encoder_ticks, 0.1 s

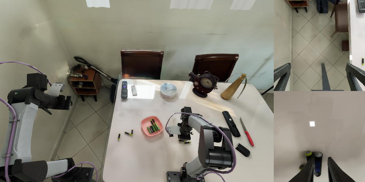R joints -3 91 45 -44 0 -92, 239 -324 24, 1 -1 -100, 100 -3 1, 21. L joints 13 74 90 -78 5 12, 277 356 305, 48 1 -88, -1 -100 -2, 90. Camera -109 -49 885, 64 2 -76, 4 -100 0
2011,3086,2562,1551,2051,1005,21,2190,2889,3075,1162,2109,2186,90

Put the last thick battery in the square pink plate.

2010,3088,2561,1556,2050,1004,20,2190,2889,3075,1162,2109,2186,90
